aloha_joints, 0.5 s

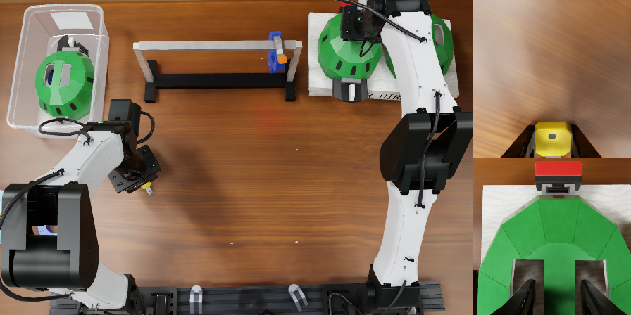R joints 0 135 130 -56 4 4, 572 -246 137, 46 -4 -89, -9 -100 0, 33. L joints 0 100 53 -46 1 -32, 265 237 14, -4 -3 -100, 51 -86 1, 25. Camera 30 32 894, 31 -1 -95, -2 -100 0
[-0.001, 1.739, 0.920, -0.797, 0.024, -0.552, 0.26, 0.008, 2.360, 2.267, -0.984, 0.069, 0.078, 0.35]

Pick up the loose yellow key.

[-0.002, 1.716, 0.916, -0.798, 0.024, -0.552, 0.00, 0.007, 2.326, 2.251, -0.984, 0.068, 0.074, 0.35]
